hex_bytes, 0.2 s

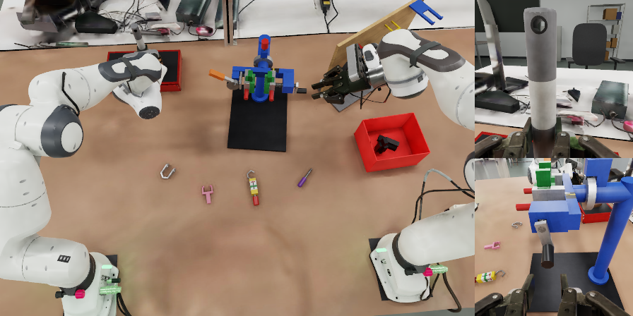R 249 979 678, -83 55 6, 8 0 100, 35. L -375 1088 951, -21 21 95, 98 0 21, 28. Camera 1267, -1 91 41, 100 1 0

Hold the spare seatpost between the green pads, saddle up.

8008008008008008009B98778027E2800800800FF8
